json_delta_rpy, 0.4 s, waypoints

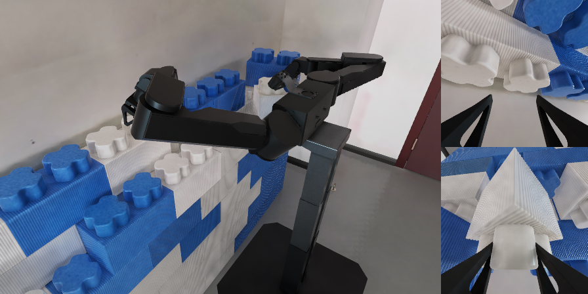R 282 -459 1050, 56 -6 -83, 11 99 0, 55. L 469 340 1165, 50 21 -84, -38 93 0, 67. Camera -274 885 1640, 47 -68 -56, -82 -57 0

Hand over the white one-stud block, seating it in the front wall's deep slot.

{"right": {"position": {"x": 11.9, "y": 18.2, "z": -32.1}, "rotation": {"roll": -0.2, "pitch": 1.1, "yaw": -18.4}, "grip": 0.40}, "left": {"position": {"x": 20.5, "y": 7.3, "z": -21.5}, "rotation": {"roll": -0.8, "pitch": 0.7, "yaw": 18.3}, "grip": 0.73}}
